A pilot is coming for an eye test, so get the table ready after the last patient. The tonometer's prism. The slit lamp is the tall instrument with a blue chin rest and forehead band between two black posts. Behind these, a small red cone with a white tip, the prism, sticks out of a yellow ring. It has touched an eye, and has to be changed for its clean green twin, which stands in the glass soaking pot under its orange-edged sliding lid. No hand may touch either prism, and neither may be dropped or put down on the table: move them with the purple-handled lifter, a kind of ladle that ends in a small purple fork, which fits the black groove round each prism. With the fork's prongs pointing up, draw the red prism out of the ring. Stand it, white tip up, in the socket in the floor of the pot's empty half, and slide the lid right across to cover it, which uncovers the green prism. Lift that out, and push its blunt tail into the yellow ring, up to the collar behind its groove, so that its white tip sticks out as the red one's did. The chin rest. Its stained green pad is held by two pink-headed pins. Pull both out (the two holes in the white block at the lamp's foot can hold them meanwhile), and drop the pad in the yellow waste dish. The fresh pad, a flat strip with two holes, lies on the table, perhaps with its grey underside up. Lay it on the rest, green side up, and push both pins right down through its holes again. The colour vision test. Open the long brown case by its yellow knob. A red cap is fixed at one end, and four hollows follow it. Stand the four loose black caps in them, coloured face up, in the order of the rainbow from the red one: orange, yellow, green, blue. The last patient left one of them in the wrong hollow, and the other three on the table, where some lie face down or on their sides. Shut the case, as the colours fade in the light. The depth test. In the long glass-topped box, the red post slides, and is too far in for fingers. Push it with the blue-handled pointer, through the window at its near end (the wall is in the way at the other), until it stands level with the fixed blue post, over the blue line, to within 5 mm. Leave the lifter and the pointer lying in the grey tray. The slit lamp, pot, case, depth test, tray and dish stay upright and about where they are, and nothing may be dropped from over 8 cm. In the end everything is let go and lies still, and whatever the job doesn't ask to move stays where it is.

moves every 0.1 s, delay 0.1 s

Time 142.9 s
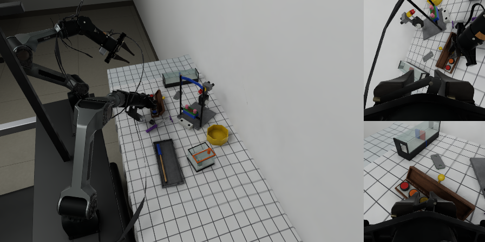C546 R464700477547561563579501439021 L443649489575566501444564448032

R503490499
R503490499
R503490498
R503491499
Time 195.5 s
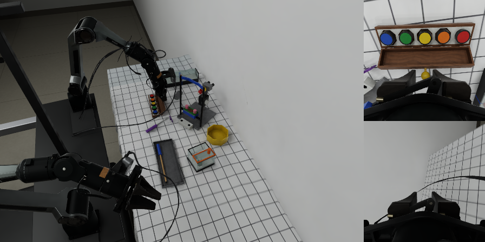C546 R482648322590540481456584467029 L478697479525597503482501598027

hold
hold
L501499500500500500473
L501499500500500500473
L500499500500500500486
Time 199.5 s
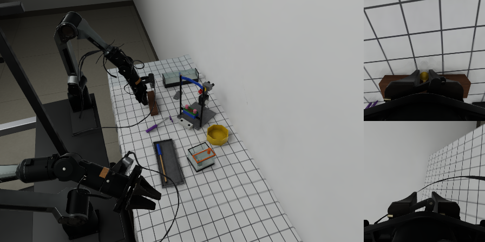C546 R482648322590540481456584467029 L455703478527596504483501599014

L492503501
L493503501
L493503501
L493503500
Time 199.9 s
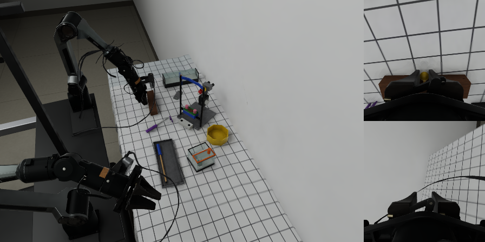C546 R482648322590540481456584467029 L454704478527596504483501599014

L494503500
L496502500
hold
hold
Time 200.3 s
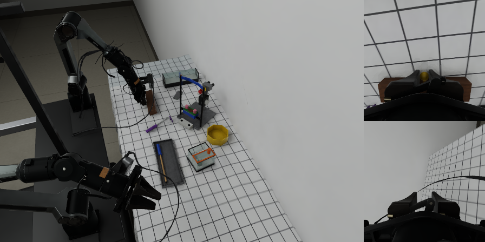C546 R482648322590540481456584467029 L453704478526597504483501598014

hold
L500500500500500501515
L500500500500500501515
L500500500500500500512
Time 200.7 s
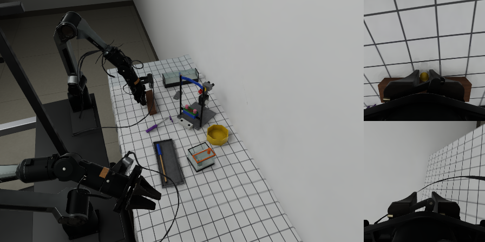C546 R482648322590540481456584467029 L452704478525597504482501598021

L502499499
L503499499
L504499500
L504498500
L504499500
L503499500
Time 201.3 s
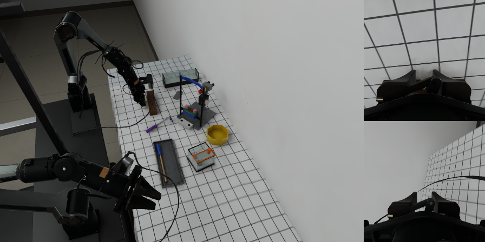C546 R482648322590540481456584467029 L452705478524597504482501598027

L502499500
hold
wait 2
R503500504502499501500 L500496500
R505500509504498501500 L500493499
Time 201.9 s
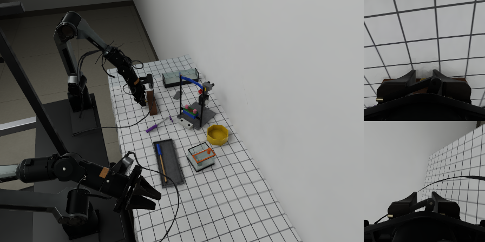C546 R482648322590540481456583467029 L452704478525597504482501598027

R512500523510494502500 L499484499
R519497535516492501500 L497477499
R526495552524489502500 L496471501
R530494564529488503500 L496469503500499500500
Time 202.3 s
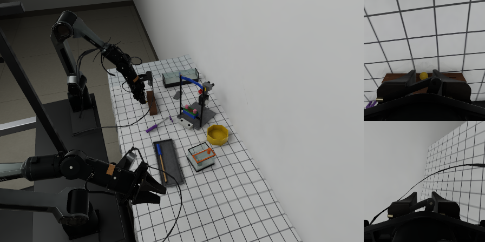C546 R486650329589545491454584473029 L452700478526596504482501598027

R532492573533488505500 L497467512500495497500
R532492578535489506500 L498465521501491494500
R532492579536491507500 L498460535502486490500
R531493580536493508500 L497456545503482486500
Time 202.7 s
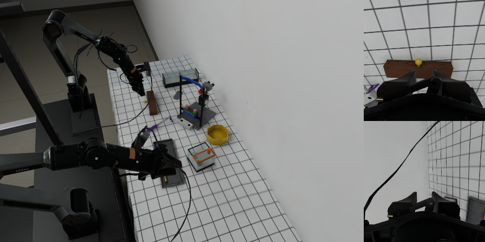C546 R496650352584551519449586495029 L452689483531595506476501597027

R530494579536496509500 L491452552504479483500
R529496579535499510500 L487449555506478482500
R526500579535501512500 L480448553507478483500
R523502580534501513500 L475448551508478483500
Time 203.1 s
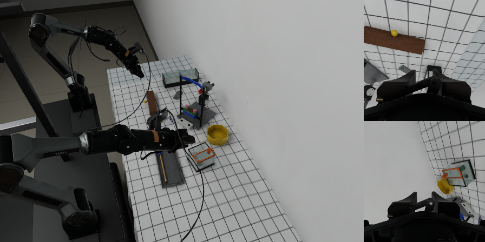C546 R506652378576551541438575521029 L449674500546587520455503589027

R517507580533502515500 L470449546509479484500
R513510579532502516500 L467451542510479485500
R508514578531502517500 L467457533509482487500
R504517577530502517500 L469461527508484489500
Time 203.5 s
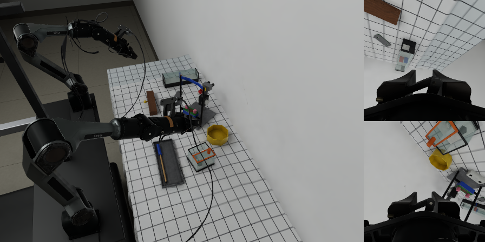C546 R511658404568548555427552545029 L440658515554574541435505576027

R500521574527502517500 L474469519507487491500
R498523571525503516500 L479475513506490493500
R497523561523505515500 L486484507504494496500
R498521552521506514500 L491489505503496498500
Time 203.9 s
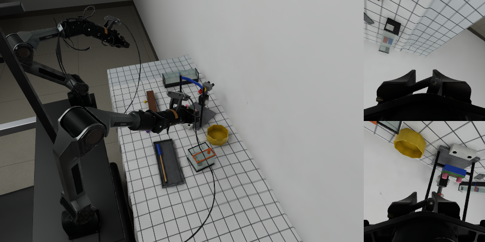C546 R510670428560545566421523557029 L432648521554565554425507566027

R499516539516506510500 L495494502
R500511530513506508500 L497496501
R501504520509505505500 L498497501
R502499513507503502500 L498497501
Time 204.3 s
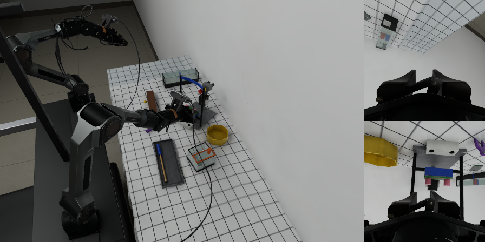C546 R509679440559543568423504563029 L431647522554563556424507565027

R502494507505502500500 L499497501
R502491504504501499500 L499498501
R502490504503501499500 L499498500
R502490503503501499500 L499498500
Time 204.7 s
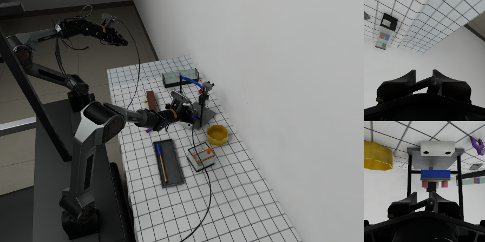C546 R508680442559543568424501565029 L430647522553563557424507565027

R502490503503501499500
R502491503
R502492502
R502494501
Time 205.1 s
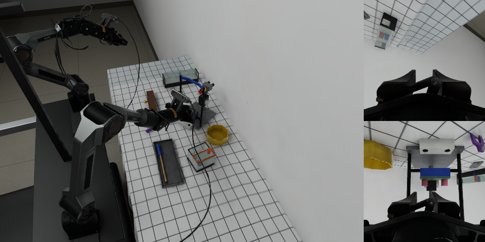C546 R509679442560542569425500566029 L430646522553563557424507564027

R501496501
R501497500
R500498500
hold
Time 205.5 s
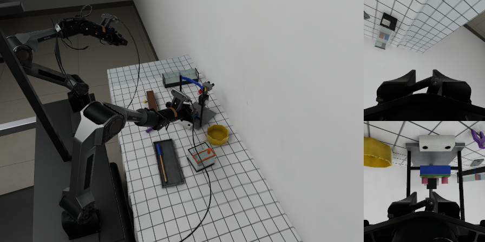C546 R509678443560541569425500566029 L430646522553563557424507564027

hold
R502503501
R504506503
R507513506
R509521509
R508524509
R507522508
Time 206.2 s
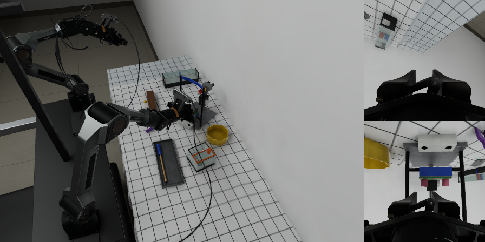C546 R511681445560540569425499566029 L430646522553563557424507564027

R505516505
R504512503
R503508501
R502506500
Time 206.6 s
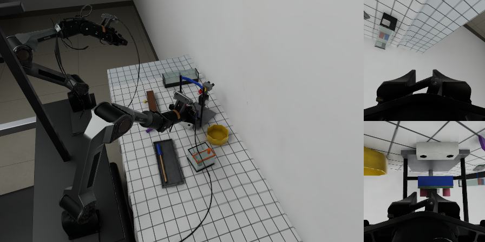C546 R512685447560540569425499566029 L430646522553563557424507564027

R502505499
R502505499
R502505499
R502505499
R502504498
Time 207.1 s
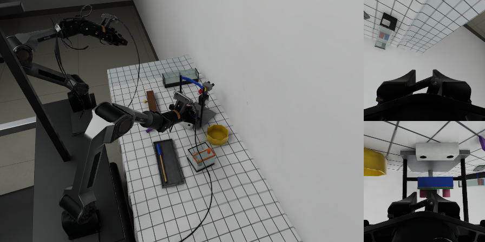C546 R512686447560540569425499566029 L430646522553563557424507564027

R502503499
R501501499
hold
hold
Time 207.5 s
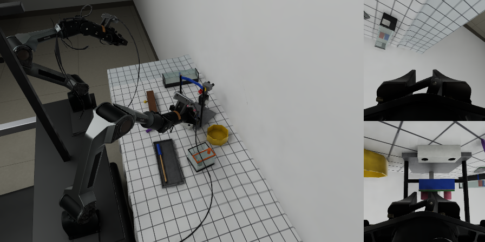C546 R512687447560540569425499566029 L430646522553563557424507564027

R500500500500500500471
R500500500500500499471
R500500500500500499485
R500500500500500500487
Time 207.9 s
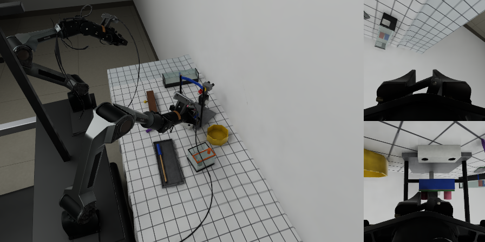C546 R513687447560540569425499566013 L430646522553563557424507564027

R499501500500500500487
R499501500500500500487
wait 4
R500499500
R500497500
R499493500
R499489501
R499484501
R499479501
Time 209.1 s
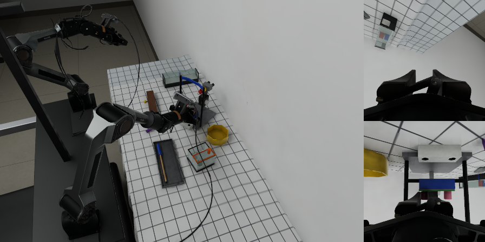C546 R513686447560540569425500566013 L430646522553563557424507564027

R498473499
R496471497
R490476489
R485484482
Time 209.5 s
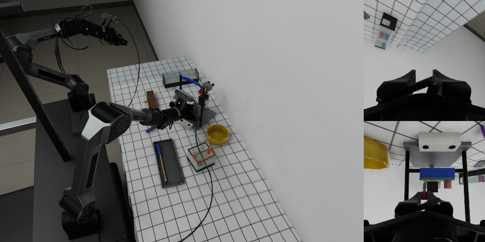C546 R512680446561540569425500566013 L430646522553563557424507564027

R483505480
R484520483
R489530492
R494535499
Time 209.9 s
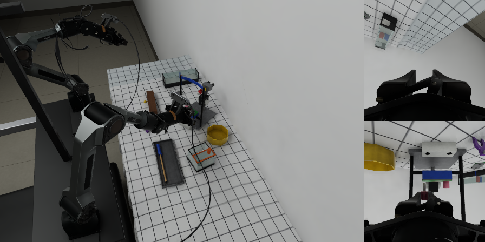C546 R508682440561540568425500567013 L430646522553563557424507564027

R496535503
R495531502
R495521501
R496513501
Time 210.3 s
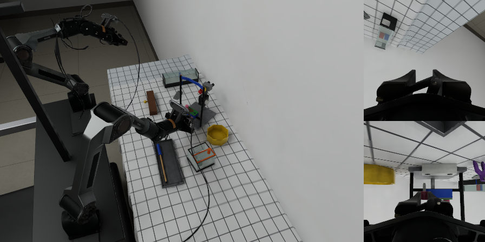C546 R508692440561539568426500567013 L430646522553563557424507564027

R496506501
R496504501
R496503501
R496503500
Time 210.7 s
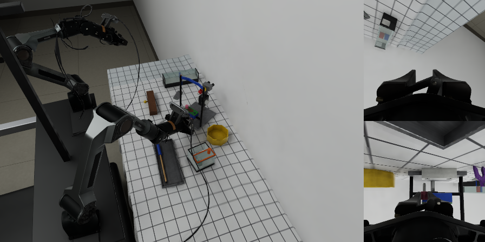C546 R508693440562539569426500567013 L430646522553563557424507564027

R496503500
R496503500
R497502500
R498502501
hold
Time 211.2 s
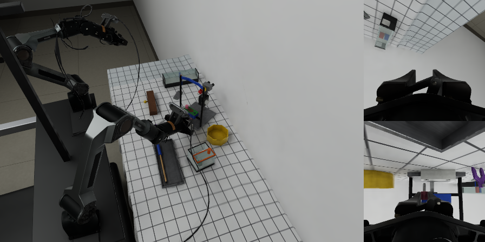C546 R507694440561539569425500566013 L430646522553563557424507564027

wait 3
R500501499
hold
R500503498
R500504498
R500507498
R501508499
R501506499
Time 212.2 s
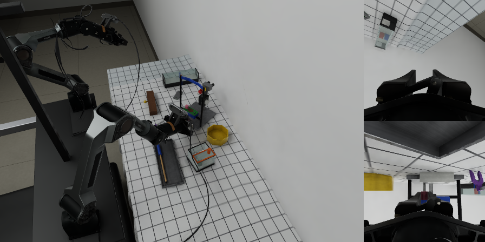C546 R507696440560540569425500566013 L430646522553563557424507564027

R502506499
R502507499
R502506499
R502504499
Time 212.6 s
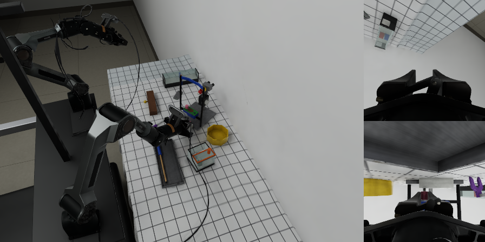C546 R506698440560541569425500566013 L430646522553563557424507564027

R502503499
R502501499
R502499499
R502499499
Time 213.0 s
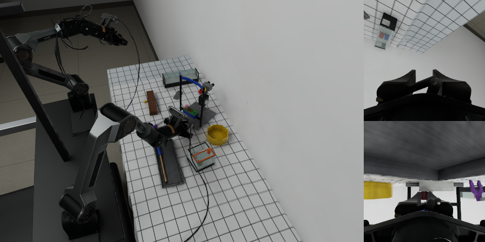C546 R506700440560540569425500566013 L430646522553563557424507564027

R502499499
R502499499
hold
hold
hold
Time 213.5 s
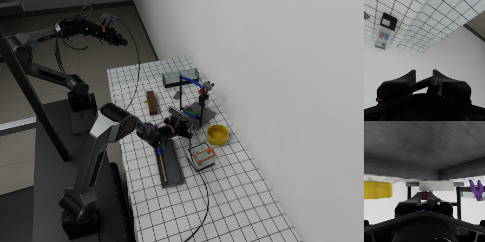C546 R507699440560540569425500566013 L430646522553563557424507564027

R500500500500499500514
R500500500500499500512
R501500499499500500510
hold
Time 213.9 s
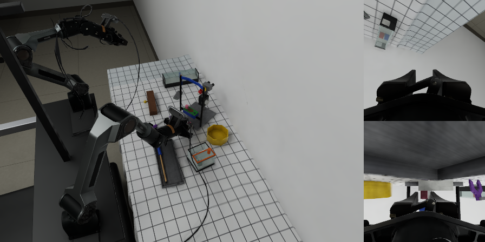C546 R506699440560540570424500565024 L430646522553563557424507564027

hold
hold
hold
hold
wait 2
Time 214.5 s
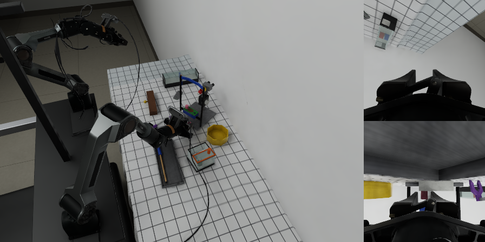C546 R506699440560540570424500565025 L430646522553563557424507564027

hold
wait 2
R499497500
R498495500
R495490497
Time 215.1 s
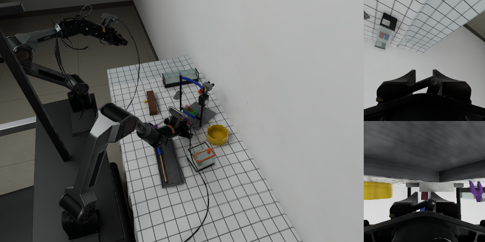C546 R506700440560541569424500565025 L430646522553563557424507564027

R492484495
R489476496501498500500
R488471497501497500500
R488465507502495500500
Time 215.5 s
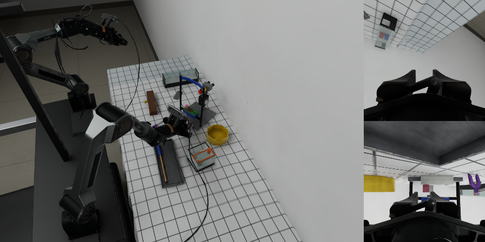C546 R505695438560541569425500566025 L430646522553563557424507564027

R488462516502493500500
R488462524502491500500
R489460530502490499500
R490467528501491499500
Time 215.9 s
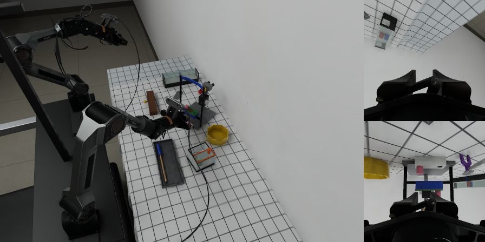C546 R503685441556540573421499561025 L430646522553563557424507564027

R492476525500492499500
R493487518499495499500
R494493513499496500500
R495496509
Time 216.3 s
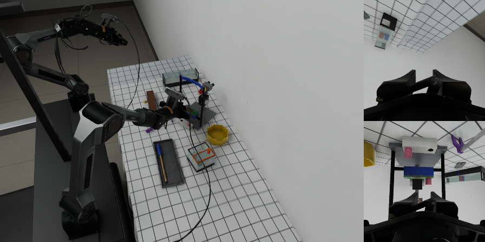C546 R502679447551541576417500556025 L430646522553563557424507564027

R497497507
R497497506
R497497506
R497497505
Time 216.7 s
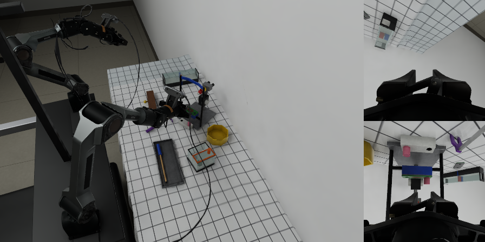C546 R501678448550541576416500555025 L430646522553563557424507564027

R497497505
R497498505
R498499503
hold
hold
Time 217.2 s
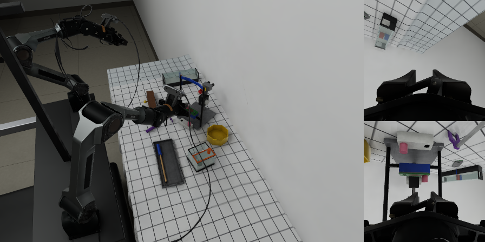C546 R501677449549541577416500554025 L430646522553563557424507564027

hold
R502504502
R504508504
R507514507
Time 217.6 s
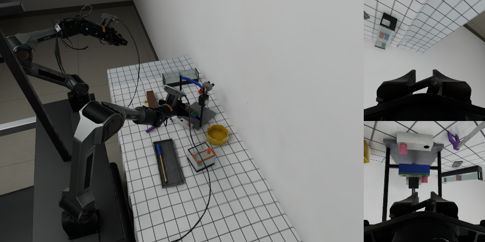C546 R501678450549541577416500554025 L430646522553563557424507564027

R509518509
R509517509502501499500
R508514508
R507507506
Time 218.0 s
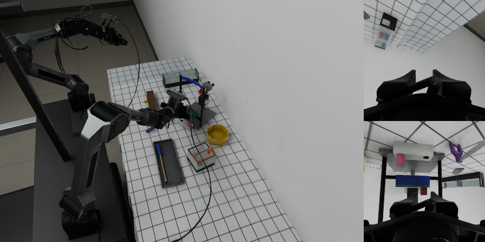C546 R502685452548542577416500554025 L430646522553563557424507564027

R506503504
R505498502
R505497501
R504496500
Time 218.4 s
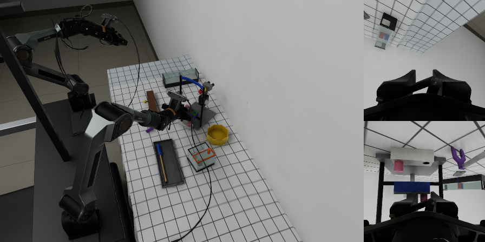C546 R503688454549542577416499554025 L430646522553563557424507564027

R504496499
R503496499
R503496499
R502497500
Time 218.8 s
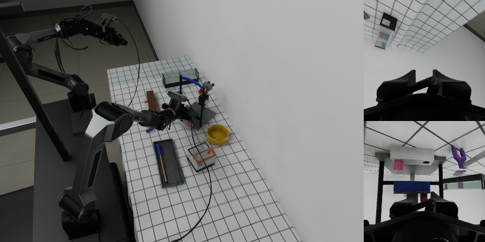C546 R503687454549541577416500554025 L430646522553563557424507564027

R502498499
hold
hold
R500500500500500500475
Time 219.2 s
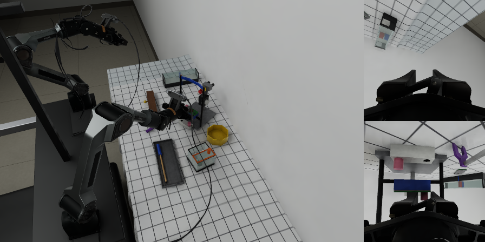C546 R504687454549540577416500554025 L430646522553563557424507564027

R500500500499500500475
R500500500499500500487
R500500500500500500487
R500500500500500500487
